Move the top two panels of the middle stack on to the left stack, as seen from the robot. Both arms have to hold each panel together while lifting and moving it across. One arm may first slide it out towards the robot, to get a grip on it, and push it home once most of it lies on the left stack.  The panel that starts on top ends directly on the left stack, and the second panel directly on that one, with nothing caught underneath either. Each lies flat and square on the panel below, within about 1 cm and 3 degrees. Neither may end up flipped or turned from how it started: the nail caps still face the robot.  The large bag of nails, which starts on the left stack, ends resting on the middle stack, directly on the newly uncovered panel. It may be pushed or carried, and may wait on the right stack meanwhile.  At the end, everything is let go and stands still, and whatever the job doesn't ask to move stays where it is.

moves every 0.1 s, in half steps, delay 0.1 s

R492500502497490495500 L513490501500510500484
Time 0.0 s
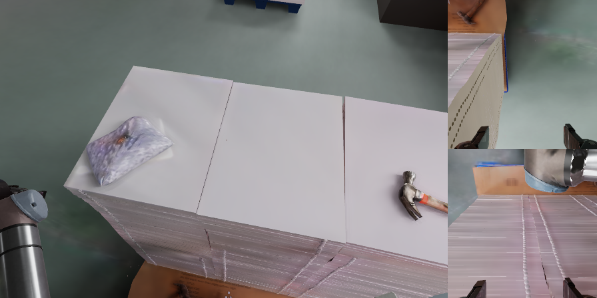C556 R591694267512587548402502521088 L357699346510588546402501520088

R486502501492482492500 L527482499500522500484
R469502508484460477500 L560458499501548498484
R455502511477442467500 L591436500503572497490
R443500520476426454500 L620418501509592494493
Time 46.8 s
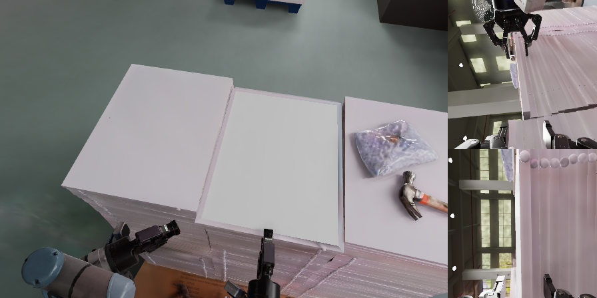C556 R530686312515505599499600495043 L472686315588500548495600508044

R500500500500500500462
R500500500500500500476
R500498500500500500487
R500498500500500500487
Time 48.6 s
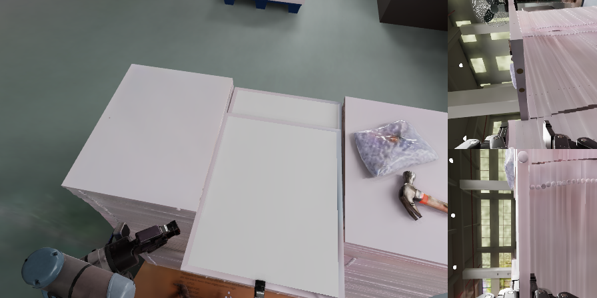C556 R523685282514506599500600494013 L472686315588500548495600508044

R494502475486498503522
R493502471478496503508
R491502463468496506500
R489504457462494505500
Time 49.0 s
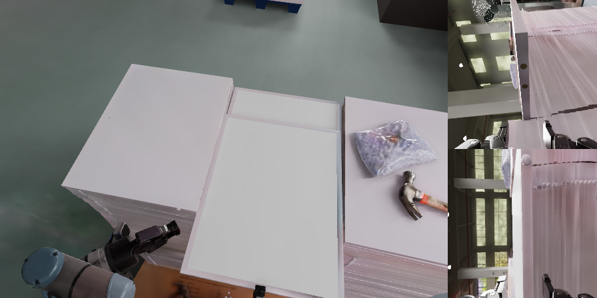C556 R522685278513511599499599490044 L472686315588500548495600508044

R489502464455492509500
R490500469452488512500
R492494475444484522500
R495490481440482532500
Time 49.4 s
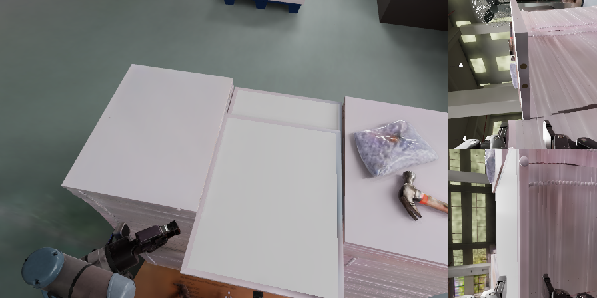C556 R520685274509528596496596472044 L472686315588500548495600508044

R505488470432488542500
R514488459427494547500
R536496448420514551500
R555502439416532552500
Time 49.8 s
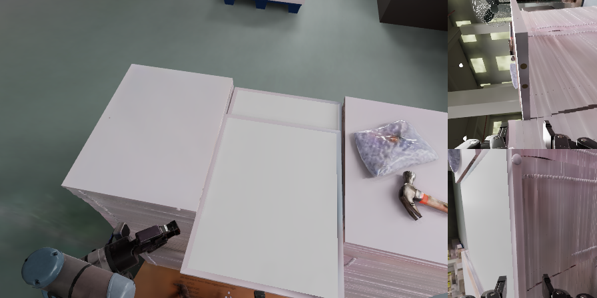C556 R520684272499550587488586450044 L472686315588500548495600508044

R585510435412556551500
R609514433409576550500
R631512430409594550500
R645508428409606550500
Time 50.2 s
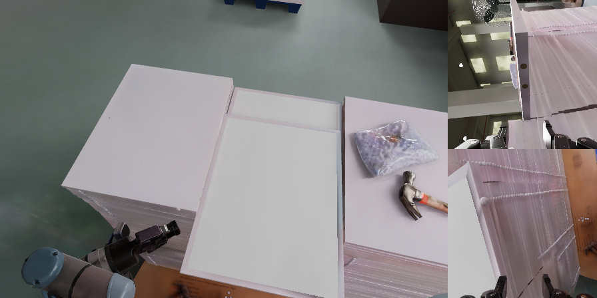C556 R531686265499580560459554427044 L472686315588500548495600508044

R648502434413612557500
R646494441418616566500
R635490462430610584500
R627488480444604597500
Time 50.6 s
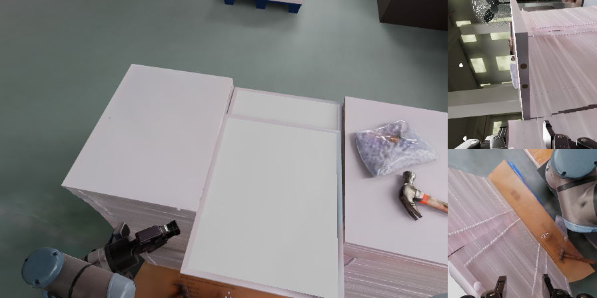C556 R550687258499597526420515442044 L472686315588500548495600508044

R616486510465590614500
R610484534485580628500
R601482563509568636500
R596478585529562639500
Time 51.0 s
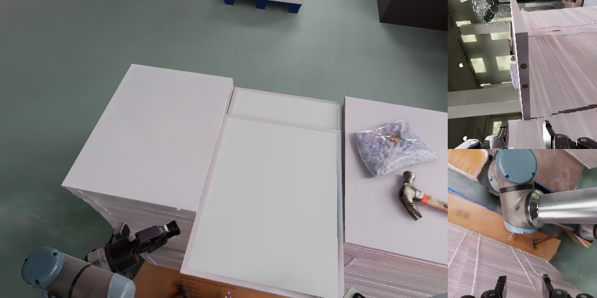C556 R564686258464592514408467478044 L472686315588500548495600508044

R590476611549560636500
R587476631560560633500
R586486645564566624500
R587494656564572616500
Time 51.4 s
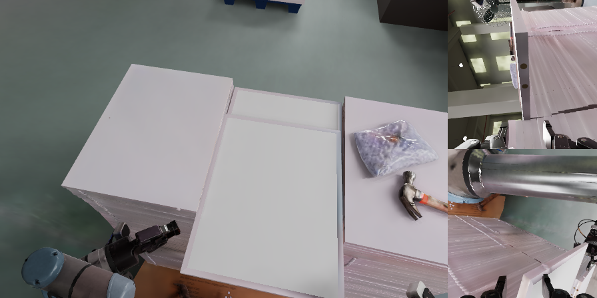C556 R574684270426555540437423488044 L472686315588500548495600508044

R580506637551566594500
R570514614537558575500
R551516578523542550500
R533514547514526532500
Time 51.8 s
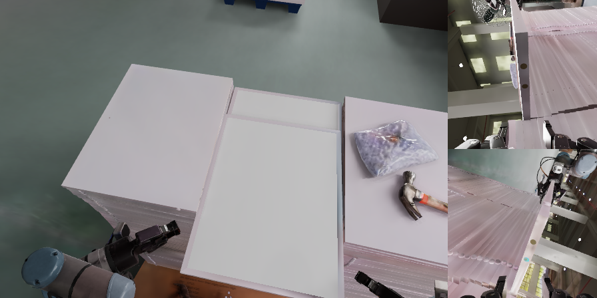C556 R583683287427510567469407481044 L472686315588500548495600508044

R518510524506514517500
R509506512504508509500
R505502505
hold
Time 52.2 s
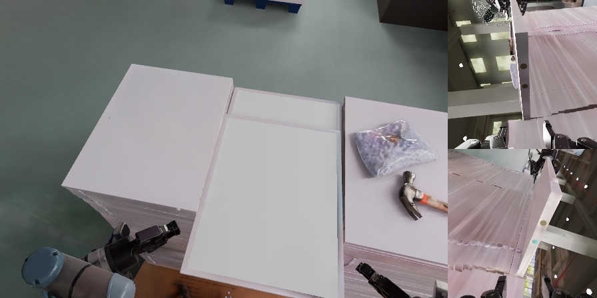C556 R586685291432500574477405479044 L472686315588500548495600508044

hold
hold
hold
hold
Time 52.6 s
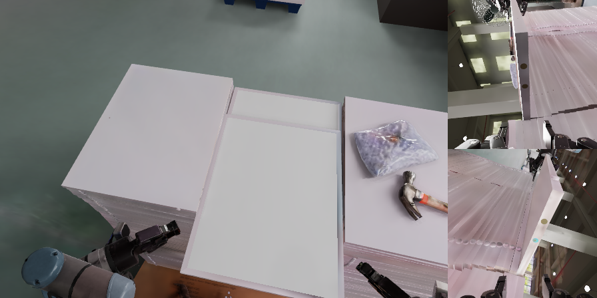C556 R586685291433499574478405479044 L472686315588500548495600508044

hold
R491500504 L508500500
R482500509 L519500501
R462500520 L542500504
R442500531 L561502503
R430500534 L575502502
R422500536 L582502500
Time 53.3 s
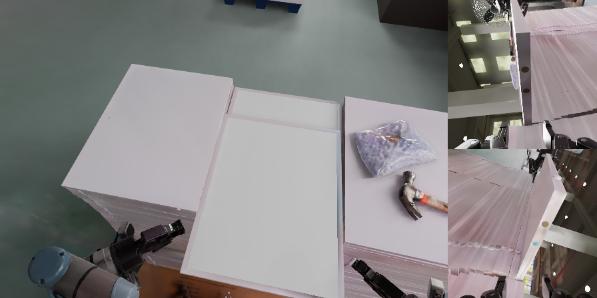C556 R582685293433499574477405479044 L476685316588500548496600508044

R425500531 L578502497
R428500526 L571502495
R445500520 L554502495
R460500514 L540502494
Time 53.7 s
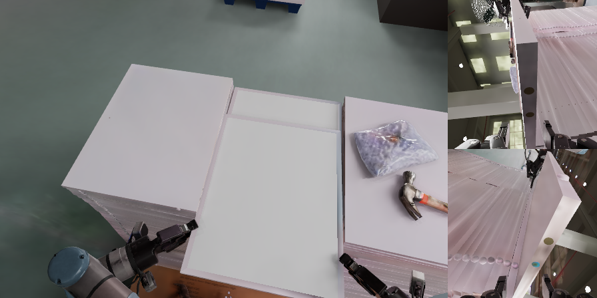C556 R574685297433499574478405479044 L485685316588500548496600508044

R475500508498498499460 L524502496500500500460
R484500504498498499460 L514500499500500500460
R490500502498498499460 L506500499500500500460
R494500501
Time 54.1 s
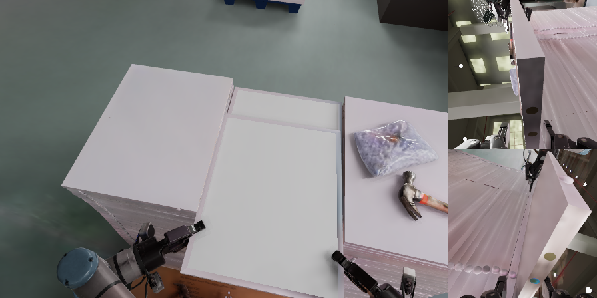C556 R570685298433500574478405479038 L489685315588500548496600508039

R496500501500500500468 L500500500500500500467
R498498500502500500481 L500500500500500500481
R498498500502500500480 L501500498500502500486
R498498500502500500480 L501500498500502500486
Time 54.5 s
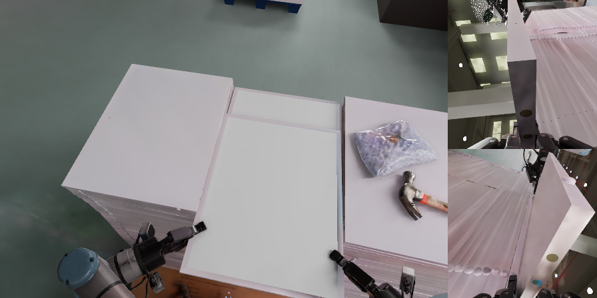C556 R570685299433500574477405480020 L489686315588500548496600508015

L501500498500502500486
hold
hold
hold
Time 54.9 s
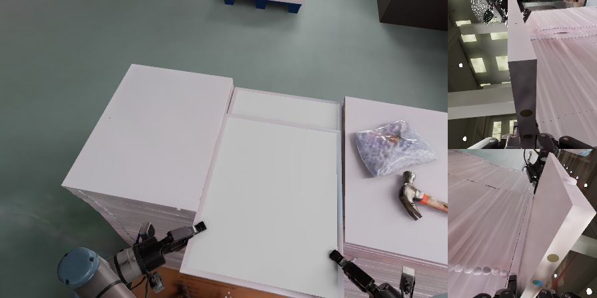C556 R570685299433500574477405479020 L489686315588500548496600508015

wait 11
R502496500 L503496497
R504494499 L507492496
R510480498 L511478495
R514466497 L517462494
R512446497 L515440494
R509430496 L511422495
R501424498 L503414497
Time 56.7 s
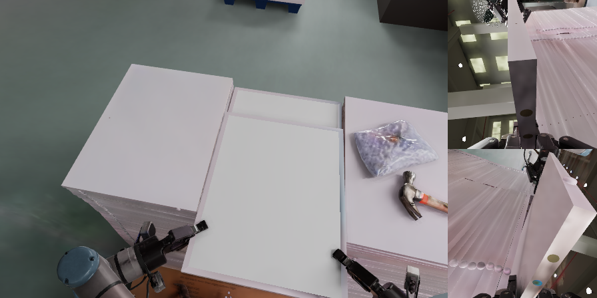C556 R571681298433500574477405479020 L490682315588500548495600508015

R496422499 L498414499
R474436504 L478428503
R457450509 L458444506
R427468514 L431462513
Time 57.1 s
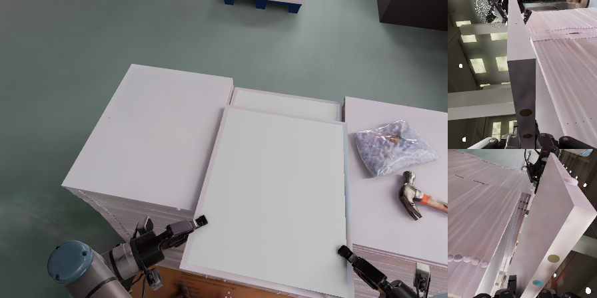C556 R571673298433500574477405479020 L490673315588501548495600508015

R406482520 L408476519
R388490522 L390484522
R376496525 L380490524
R371498526 L372492526
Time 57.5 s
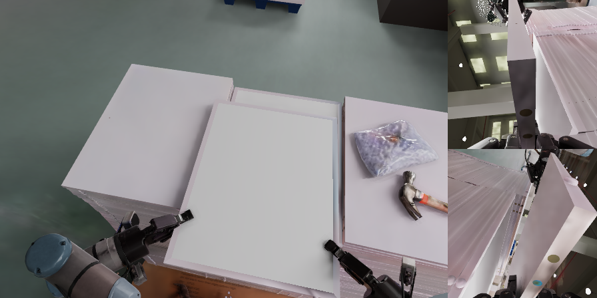C556 R561670301433500574477405479020 L480670317588501548495600507015

R369500527 L370494524
R366500525 L368494525503500497490
R366500525 L368496525503500495490
R366500525 L366496524505500495490
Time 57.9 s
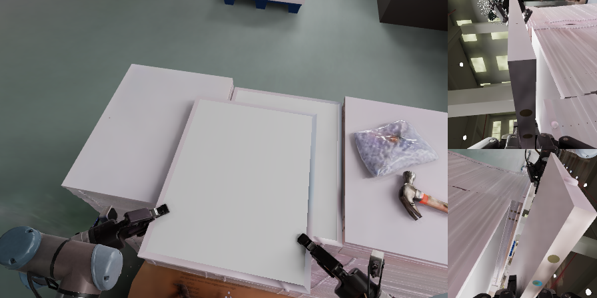C556 R547669304433500574477405479020 L467669321588500548496600507015

R364500526 L366496524505500495490
R364500524 L366496524
R364502524 L366498525
R364502524 L366498525500502502490
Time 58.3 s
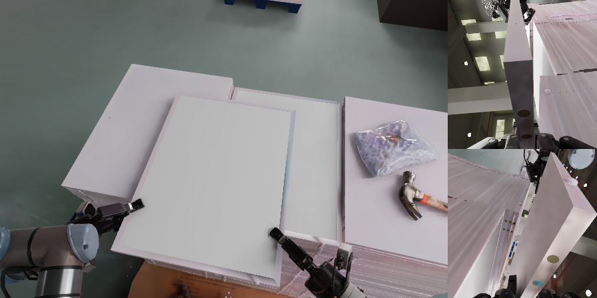C556 R532669308433500574477405479020 L451669324588497548498600508015

R366502524 L366500525
R366502524 L366500525
R366500525 L366500524499500504490
R366498525 L366500524498500507490
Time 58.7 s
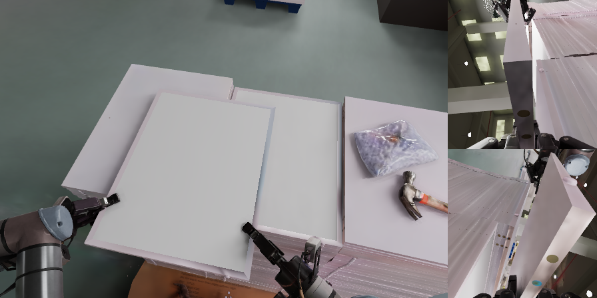C556 R516670311433500574477405479020 L435669327588497548498600509015

R365498528 L366500525498500507490
R365498528 L366500525498500507490
R365498528 L366502525498500507490
R367502527 L368504525
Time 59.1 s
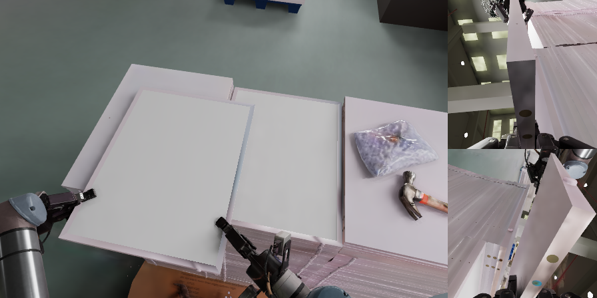C556 R498670315433500574478405480020 L417669331588501548495600507015

R369504527 L370506524
R384510523 L384512521
R398514520 L398516520499500502490
R425520515 L425522513
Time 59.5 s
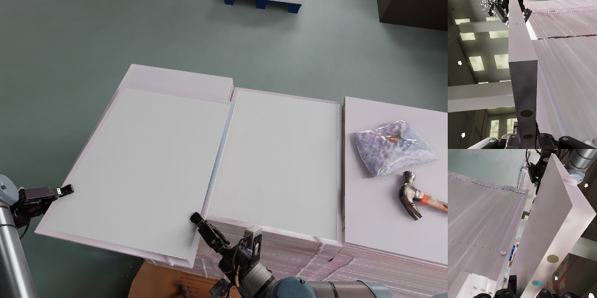C556 R482671318433500574477405480020 L402670334588502548494600507014

R449524511 L449528509
R468526506 L470530505
R483526504 L484530502
R492524502 L492528500
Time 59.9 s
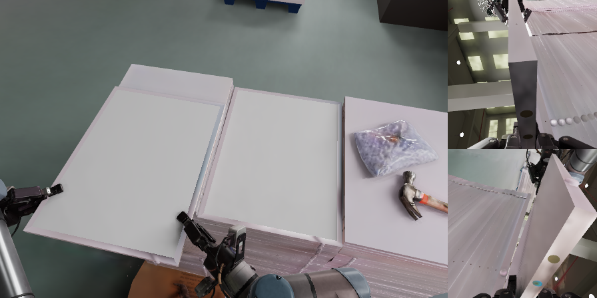C556 R475674319433500574477405480021 L394673336588503548493600506015

R496520501 L496524499
R498514500 L498518499
R498512500 L498512499
R498508500 L498508499
